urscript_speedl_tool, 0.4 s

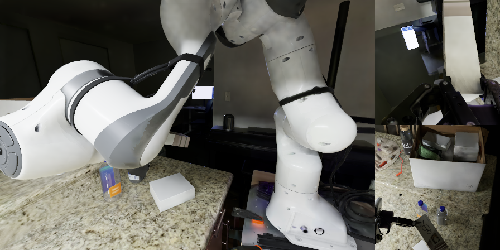R -133 149 485, 23 23 95, -30 94 -15, 35. Camera 407, 0 24 97, 100 2 0

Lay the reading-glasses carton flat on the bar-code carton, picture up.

speedl(in_tool([0.065, 0.127, 0.027, 0.01, 0.00, -0.01]), a=5)
rq_move(255)
